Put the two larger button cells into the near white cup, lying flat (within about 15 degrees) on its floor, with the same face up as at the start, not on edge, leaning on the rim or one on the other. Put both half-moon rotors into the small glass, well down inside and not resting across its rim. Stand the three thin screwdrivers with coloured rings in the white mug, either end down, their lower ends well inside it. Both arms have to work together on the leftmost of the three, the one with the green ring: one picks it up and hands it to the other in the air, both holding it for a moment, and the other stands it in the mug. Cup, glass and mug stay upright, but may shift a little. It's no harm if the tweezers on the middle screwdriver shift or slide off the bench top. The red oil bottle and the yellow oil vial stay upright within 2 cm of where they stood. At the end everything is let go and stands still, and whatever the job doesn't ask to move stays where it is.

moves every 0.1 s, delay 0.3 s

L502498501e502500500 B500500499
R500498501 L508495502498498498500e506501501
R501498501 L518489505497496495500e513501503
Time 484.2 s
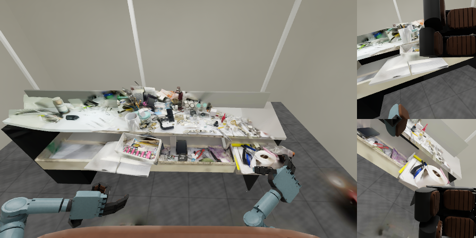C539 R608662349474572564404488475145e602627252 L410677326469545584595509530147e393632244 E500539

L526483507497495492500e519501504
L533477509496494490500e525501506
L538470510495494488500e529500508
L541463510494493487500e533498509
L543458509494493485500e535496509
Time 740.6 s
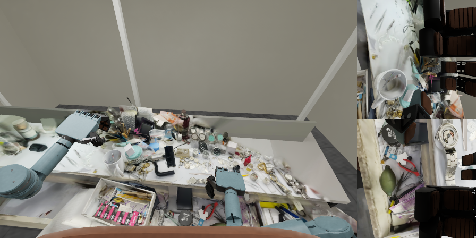C539 R545669333485596478439474425101e601615277 L419611365497597525489475596035e347569280 E500539

R512500498
R510501499
R510501499
R512501498
R514501498
R514501498
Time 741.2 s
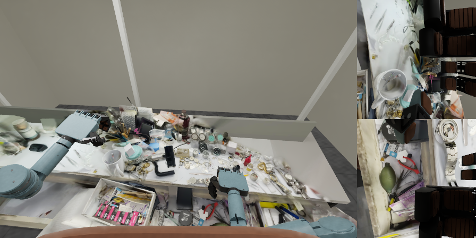C539 R549670332485596479439474425101e605615277 L419611365497597525489475596035e347569280 E500539

R514501499
R515501499
R515501499
R515501498
R514501498
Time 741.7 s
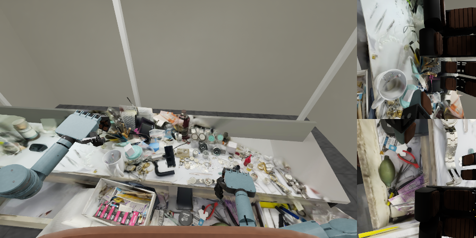C539 R556670331484596479439474425101e612615276 L419611365497597525489475596035e347569280 E500539

R515501499
R515501499
R515501499
R514501498
R514501497
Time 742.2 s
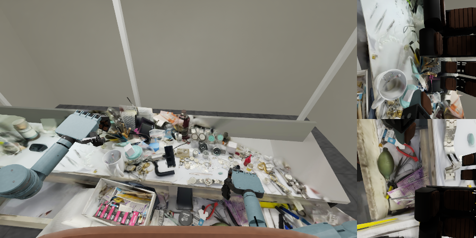C539 R563670331484596479439474425101e618614274 L419611365497597525489475596035e347569280 E500539

R513501495
R513501493
R513501493
R513501494
R508501496
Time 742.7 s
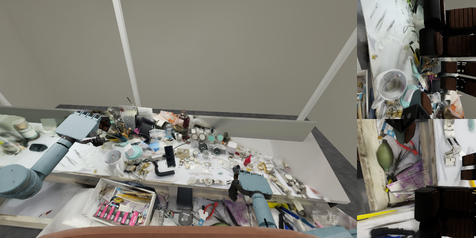C539 R569670329484596479439474425102e624613272 L419611365497597525489475596035e347569280 E500539

R506501495
R507501493
R506501494
R505501494
R505501493
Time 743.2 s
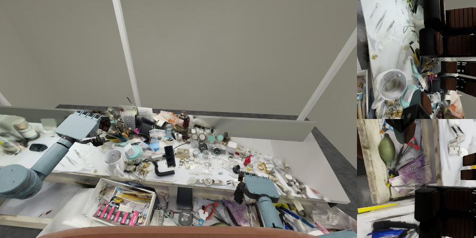C539 R574670326484596479439474425102e629613269 L419611365497597525489475596035e347569280 E500539

R505501493
R503500495
R501500498
hold
R501497501
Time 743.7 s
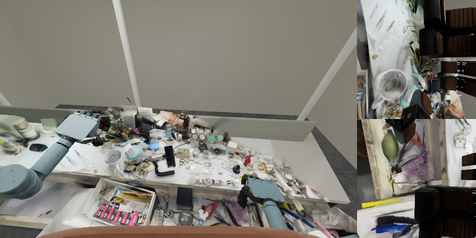C539 R576670323485596478439474425102e631612268 L419611365497597525489475596035e347569280 E500539

R501493501
R499493503496501494500
R497494505492502488500
R493493507491502489500
R493493507490502489500
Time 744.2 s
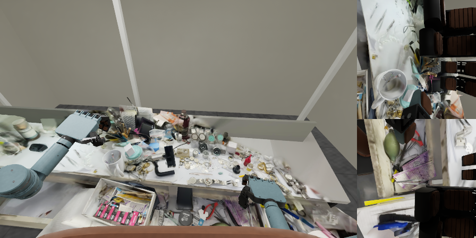C539 R578669322490596475437475427102e629612269 L419611365497597525490475596035e347569280 E500539

R494493507490502488500
R494493507491501488500
R496495504496500494500
R497498502
hold
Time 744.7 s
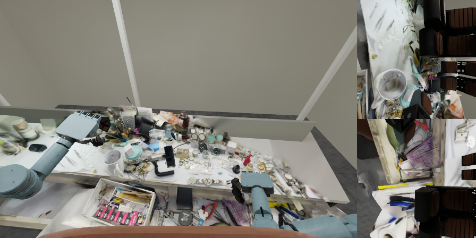C539 R575666325512589457429477433102e618611278 L419611365497597525489475596035e347569280 E500539

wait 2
R498500501
R496500502
R496499503
R496499503
R496500503
R496500502
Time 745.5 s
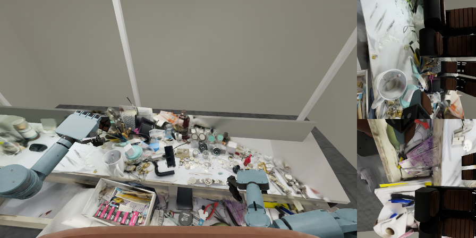C539 R573665327512589457429477433102e613611281 L419611365497597525489475596035e347569280 E500539

R496500501
R497500501
R498500502
R499500501
R498500501
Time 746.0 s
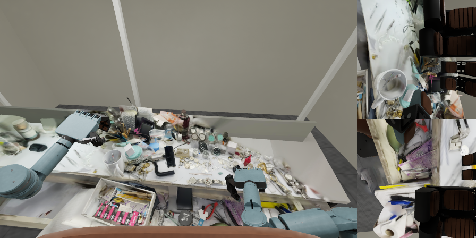C539 R572665327512589457429477433102e612611281 L419611365497597525489475596035e347569280 E500539

R498500501
R498501501499500501500
R498501501
R498500502
R498501502
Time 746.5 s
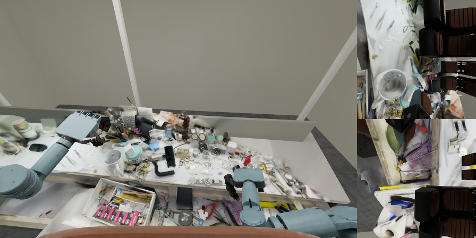C539 R571665328511589456429476434102e611610282 L419611365497597525489475596035e347569280 E500539

R498501501
R498501501
R498501501
R498501501
hold
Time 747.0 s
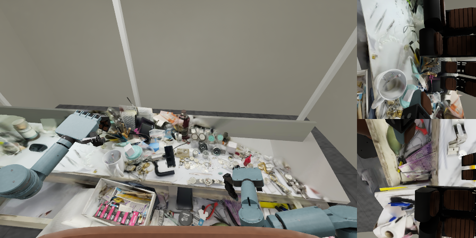C539 R570666329511589456429476434102e610610282 L419611365497597525489475596035e347569280 E500539

hold
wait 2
R499500501
R498500501
hold
R499502500
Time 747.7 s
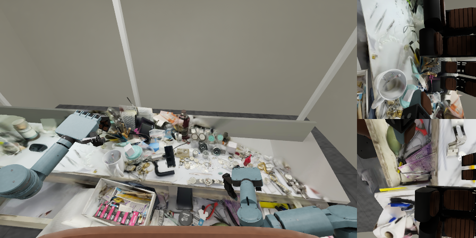C539 R569666329511589456429476434102e610610282 L419611365497597525489475596035e347569280 E500539

R500503499
R500502499
R500502500
hold
hold
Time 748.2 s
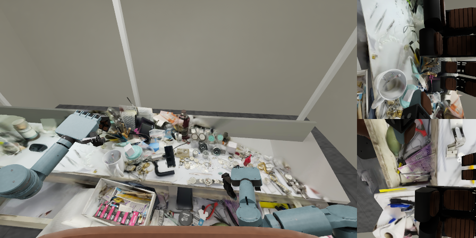C539 R569666329511589456429476434102e609610282 L419611365497597525489475596035e347569280 E500539

hold
hold
R500501500
R500502500
hold
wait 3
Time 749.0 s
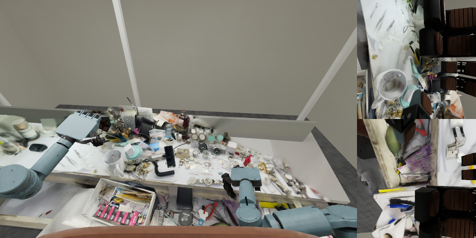C539 R569666329511589456429476434101e610610282 L419611365497597525489475596035e347569280 E500539

R505500499
R510500499
R508501499
R507501498
R508501496
R506501497
R504501495
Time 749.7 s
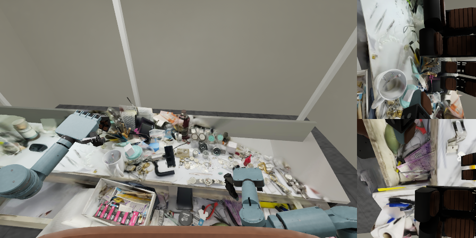C539 R572666329511589457429476433101e612610282 L419611365497597525489475596035e347569280 E500539

R504500494
R504501493
R503501494
R503500494
R503501494
